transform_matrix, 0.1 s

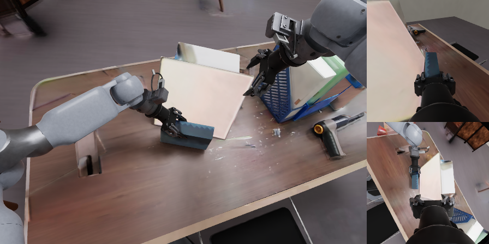R 547 -259 377, 30 17 -94, 94 -22 26, 89. L 511 -111 110, -14 -69 -71, -98 20 0, 55. Camera 152 3 853, 47 -12 -87, -6 -99 11
right matrix: 0.164 0.939 0.303 0.547 0.959 -0.223 0.174 -0.259 0.231 0.262 -0.937 0.377; gripper: 0.089
left matrix: -0.143 -0.980 -0.138 0.511 -0.691 0.199 -0.695 -0.111 0.708 -0.004 -0.706 0.110; gripper: 0.055

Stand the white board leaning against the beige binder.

right matrix: 0.165 0.938 0.304 0.547 0.959 -0.224 0.173 -0.259 0.231 0.263 -0.937 0.376; gripper: 0.090
left matrix: -0.149 -0.978 -0.144 0.518 -0.690 0.207 -0.694 -0.120 0.708 -0.004 -0.706 0.100; gripper: 0.014
